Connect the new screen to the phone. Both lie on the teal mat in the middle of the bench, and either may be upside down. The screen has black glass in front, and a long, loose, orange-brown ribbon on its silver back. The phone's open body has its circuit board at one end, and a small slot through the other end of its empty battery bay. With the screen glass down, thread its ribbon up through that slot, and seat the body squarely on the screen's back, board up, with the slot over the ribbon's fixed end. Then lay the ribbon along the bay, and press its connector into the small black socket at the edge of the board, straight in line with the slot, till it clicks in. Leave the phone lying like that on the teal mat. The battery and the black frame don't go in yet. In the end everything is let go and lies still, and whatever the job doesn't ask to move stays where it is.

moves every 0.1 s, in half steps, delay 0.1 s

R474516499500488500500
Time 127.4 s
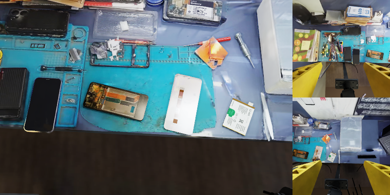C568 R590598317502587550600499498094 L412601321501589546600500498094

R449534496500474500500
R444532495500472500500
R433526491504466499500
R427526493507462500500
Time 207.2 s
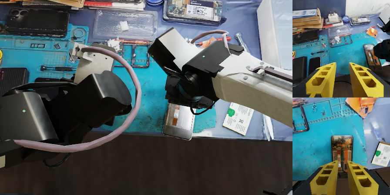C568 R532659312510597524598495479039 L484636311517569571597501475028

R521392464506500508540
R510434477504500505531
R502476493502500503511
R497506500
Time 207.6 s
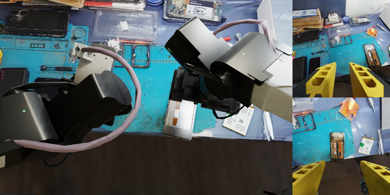C568 R534644308506596528598500480079 L484636311517569571597501475028

R500512497
R500512497
R500512497
R500512497
R502512499
R502512499
R502512499
R502512496
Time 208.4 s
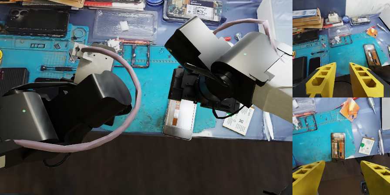C568 R534644308506596528598500480079 L484636311517569571597501475028

R502510496
R502506496
hold
hold
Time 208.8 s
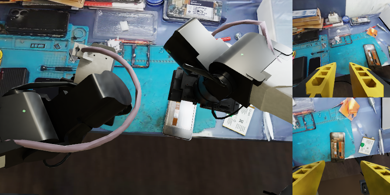C568 R535645308507596527598499480079 L484636311517569571597501475028

hold
hold
hold
hold
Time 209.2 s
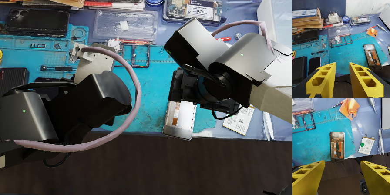C568 R535645308507596527598499480079 L484636311517569571597501475028

hold
hold
hold
hold
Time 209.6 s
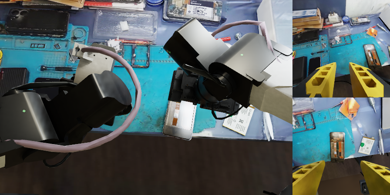C568 R535645308507596527598499480079 L484636311517569571597501475028

hold
hold
hold
hold
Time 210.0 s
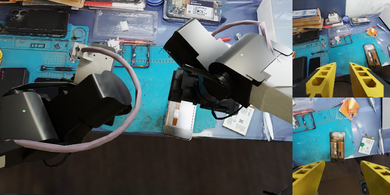C568 R535645308507596527598499480079 L484636311517569571597501475028

done
